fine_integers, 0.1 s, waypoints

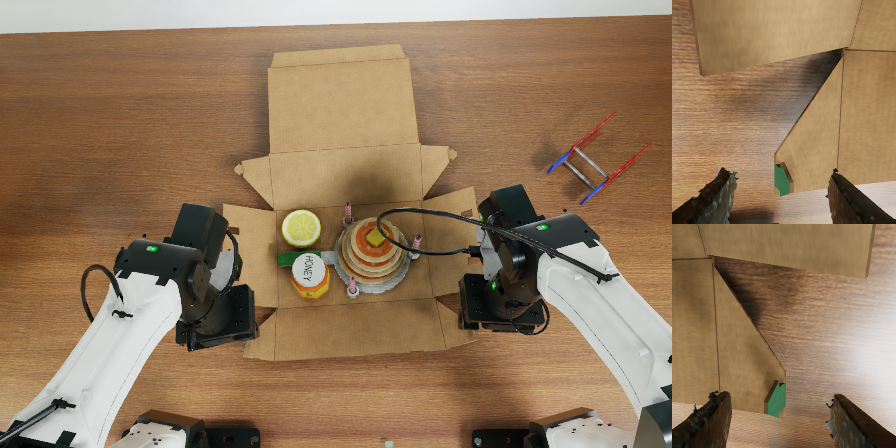R 178 -166 67, -14 17 -97, -2 -99 -17, 48. L 163 180 70, -11 -21 -97, 13 -97 19, 48. Camera 17 12 867, 36 3 -93, 0 -100 -3
17799,-16581,6656,-29628,179,2163,4795,16288,17972,6995,29291,1819,-1773,4827

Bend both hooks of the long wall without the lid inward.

17230,-16467,5746,-29706,377,2359,4768,15087,17815,5591,29485,2136,-2252,4844
